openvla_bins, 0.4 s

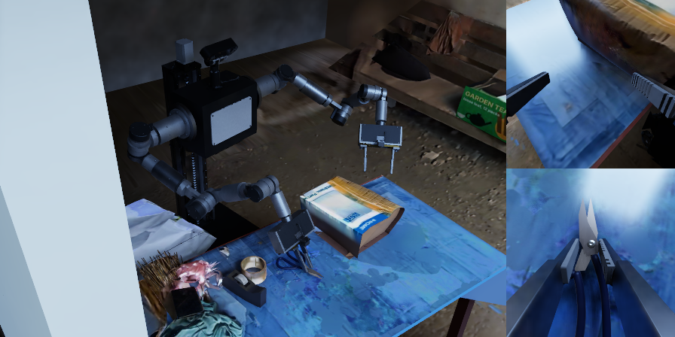R 179 325 1711, 39 90 16, -68 41 -60, 22. L 480 4 1991, -10 97 -21, -99 -8 11, 92. Base. Camera 1264, 0 -83 -56

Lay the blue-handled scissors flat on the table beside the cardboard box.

135 142 128 128 130 127 0 128 128 128 128 128 128 255 128 128 128
